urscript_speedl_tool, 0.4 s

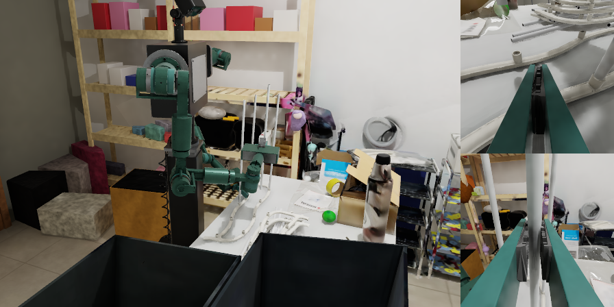R 154 515 1538, 22 -2 98, 97 4 -22, 10. L 76 786 1574, 61 35 -71, -76 0 -65, 0. Base. Head -15 58. Camera 821, 0 34 94, 100 0 0

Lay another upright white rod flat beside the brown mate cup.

speedl(in_tool([0.057, -0.004, -0.001, 0.00, -0.01, -0.02]), a=5) # right
rq_move(255) # right
speedl(in_tool([-0.002, 0.000, 0.000, 0.00, 0.00, 0.00]), a=5) # left
rq_move(255) # left
set_base([0.000, 0.000, 0.000])
set_head([0.00, 0.00])
